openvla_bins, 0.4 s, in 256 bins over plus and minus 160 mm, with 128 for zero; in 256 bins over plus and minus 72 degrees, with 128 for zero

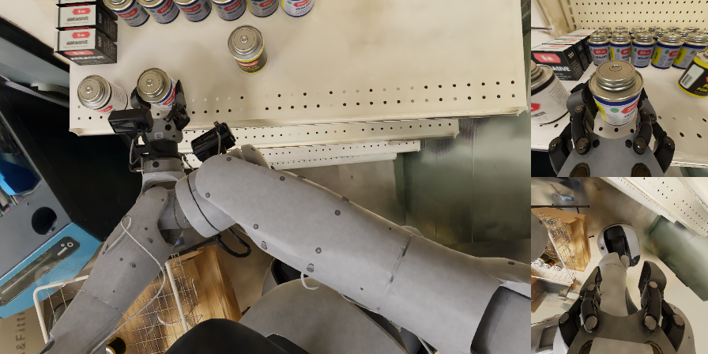R -12 29 653, 12 6 99, 86 -51 -7, 67. L -211 -180 718, -8 -99 10, 99 -9 -12, 66. Camera 715, -13 -5 -99

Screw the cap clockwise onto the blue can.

128 128 128 128 128 128 145 128 128 128 128 128 128 201
